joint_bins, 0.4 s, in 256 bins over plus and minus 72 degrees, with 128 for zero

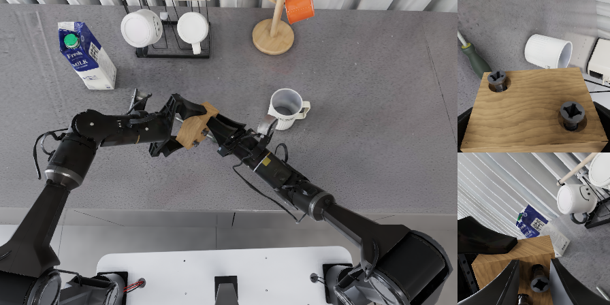R joints 37 96 -43 -12 -50 57, 348 11 178, 69 72 5, 52 -45 -73, 25. L joints -12 89 -71 -57 56 -20, 342 70 176, 28 -77 -57, 41 -43 80, 88. Camera 66 1 789, 33 -2 -94, -3 -100 1

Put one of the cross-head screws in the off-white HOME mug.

128 128 128 127 127 128 29 128 128 128 128 128 128 121
